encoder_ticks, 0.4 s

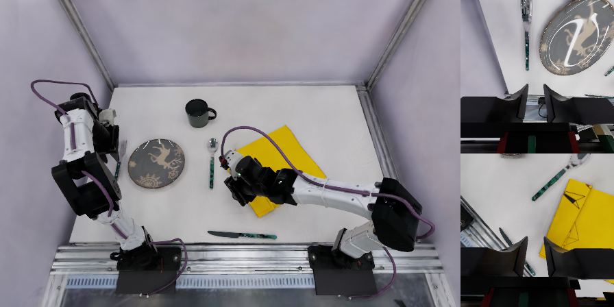R joints 60 85 54 -18 4 10, 189 18 105, 39 54 -75, 77 -64 -6, 37. L joints 24 102 92 -71 3 19, 301 443 142, 15 1 -99, 8 -100 1, 36. Camera -169 26 956, 51 2 -86, 0 -100 -2
2733,3013,2668,1841,2098,2161,37,2325,3209,3090,1241,2085,2266,36

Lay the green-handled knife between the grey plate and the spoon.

2780,2897,2538,1886,2009,2037,37,2325,3209,3090,1241,2085,2266,37
